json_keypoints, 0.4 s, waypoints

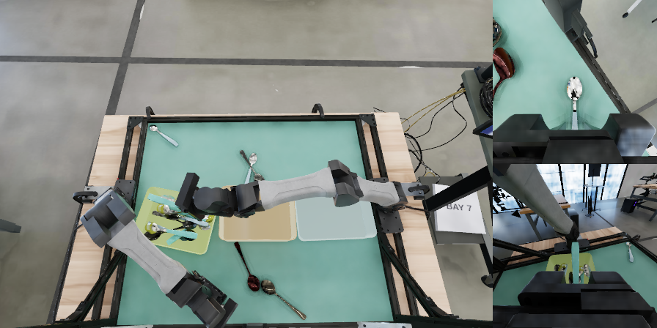R -41 215 158, 22 88 -42, 96 -26 -5, 9. L -276 170 15, -12 -16 -98, -81 59 0, 36. Camera -297 19 1019, 42 0 -91, -1 -100 -1
{"right": {"points": [-66.5, 109.7, 208.2, -54.6, 219.1, 158.4, -26.8, 211.6, 157.0]}, "left": {"points": [-261.2, 189.7, 132.4, -298.8, 186.8, 15.1, -253.3, 153.6, 14.8]}}

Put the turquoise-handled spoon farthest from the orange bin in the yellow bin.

{"right": {"points": [-73.5, 127.0, 151.7, -60.3, 231.7, 93.8, -40.8, 227.3, 93.6]}, "left": {"points": [-261.5, 191.4, 132.8, -299.1, 188.3, 15.5, -253.8, 155.2, 15.2]}}
